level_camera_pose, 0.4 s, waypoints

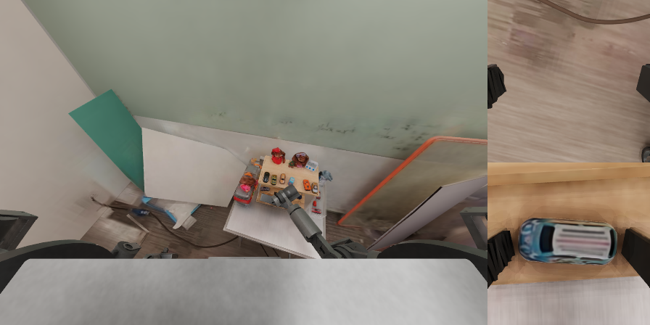R 197 978 472, 14 89 42, 95 0 -32, 77. L -528 1279 201, 1 98 21, 100 -1 0, 96. Base. Camera 1006, 0 77 64, 100 0 0
R549744368514589542595500468077 L368820300501598521600499500096 B500500500

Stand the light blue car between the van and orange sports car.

R549744369514590541594500467066 L368820300500598521600499500095
